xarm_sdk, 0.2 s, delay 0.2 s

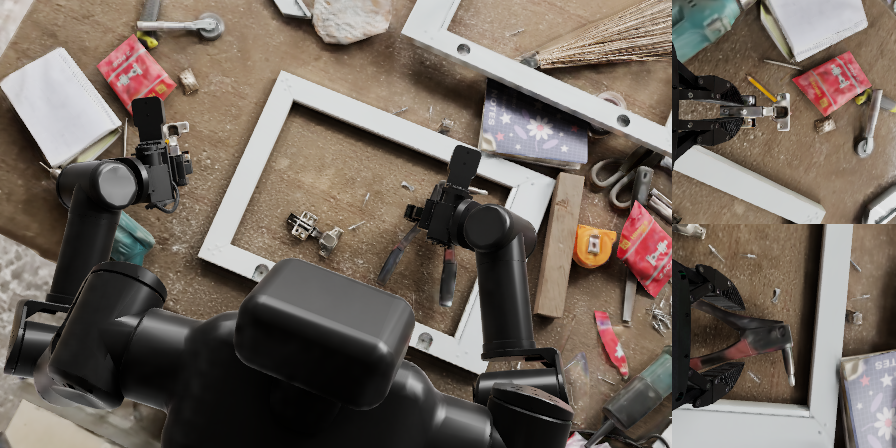R 356 -130 33, 14 0 -99, -3 -100 0, 78. L 309 377 77, 27 12 -95, 41 -91 0, 17. Camera 53 -17 1525, 16 5 -99, 28 -96 0
right.set_servo_cartesian([355.5, -130.3, 32.5, -179.9, -7.9, -1.8])
right.set_gripper_position(632)
left.set_servo_cartesian([308.8, 376.6, 77.0, -179.9, -17.5, 24.0])
left.set_gripper_position(137)

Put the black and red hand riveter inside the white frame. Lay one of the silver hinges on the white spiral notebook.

right.set_servo_cartesian([356.6, -130.4, 17.1, -180.2, -7.9, -1.5])
right.set_gripper_position(765)
left.set_servo_cartesian([333.4, 498.4, 77.3, -179.9, -17.5, 40.4])
left.set_gripper_position(0)
